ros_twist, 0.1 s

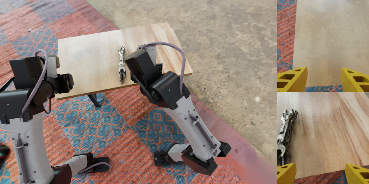R 309 -98 406, 80 -3 -59, -5 -100 -1, 60. L 299 233 384, 70 3 -71, 4 -100 0, 40. Camera -39 -49 876, 46 -2 -89, -9 -100 -2

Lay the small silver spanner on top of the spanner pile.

right_twist: {linear: {x: 0.000, y: 0.000, z: 0.000}, angular: {x: 0.00, y: 0.00, z: 0.00}}
right_gripper: {position: 0.060}
left_twist: {linear: {x: 0.000, y: 0.000, z: 0.000}, angular: {x: 0.00, y: 0.00, z: 0.00}}
left_gripper: {position: 0.040}
